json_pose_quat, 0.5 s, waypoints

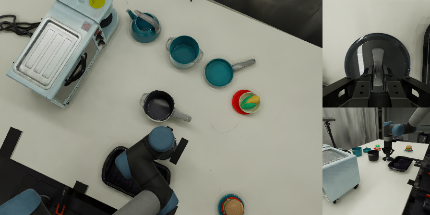R 521 -142 36, 0 0 -100, -100 7 0, 12. Camera 457 -171 1332, 15 7 -99, 42 -91 0
{"arm": {"position": [0.521, -0.142, 0.036], "rotation": [0.002, 0.683, -0.731, -0.001], "gripper": 0.012}}

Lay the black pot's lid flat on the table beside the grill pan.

{"arm": {"position": [0.521, -0.142, 0.035], "rotation": [0.001, 0.683, -0.731, 0.001], "gripper": 0.047}}
